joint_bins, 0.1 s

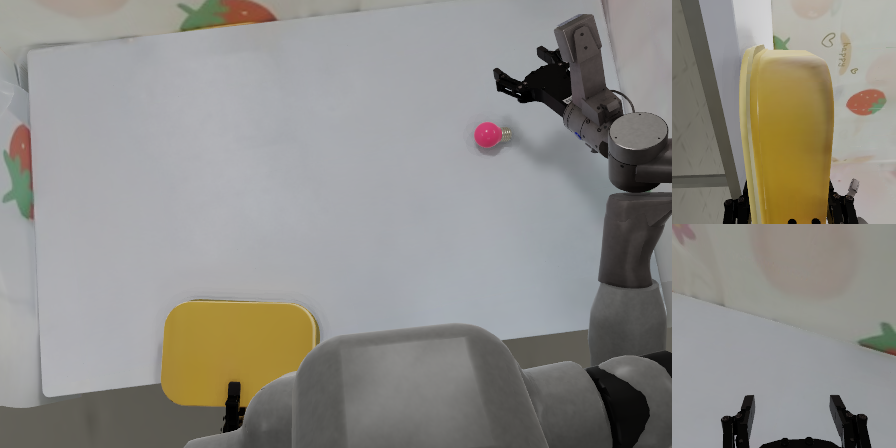R joints -8 22 21 -115 -2 52 42, 468 -330 134, 78 23 -59, 28 -96 -1, 70. L joints 73 11 6 -92 -87 -3 -71, 72 196 30, 97 -22 0, 0 0 100, 60. Camera 110 32 1080, 18 -4 -98, -20 -98 0

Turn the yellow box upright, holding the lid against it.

128 128 128 128 128 128 128 255 133 129 127 121 128 128 130 69
